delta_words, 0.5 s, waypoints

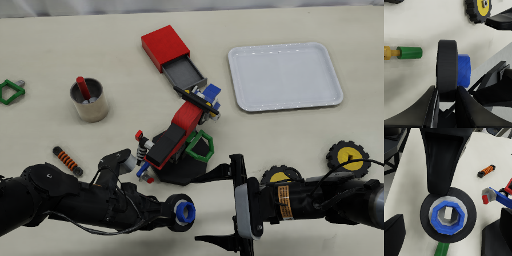R 39 601 169, -89 45 4, -8 -25 96, 88. L -25 613 155, 72 70 3, 69 -71 -15, 18. Camera 737, 3 88 47, 100 -4 0

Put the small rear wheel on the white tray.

R right 2 down 10 away 2 cw 1 tipright 2 open 1 L right 0 tipaway 1 close 18
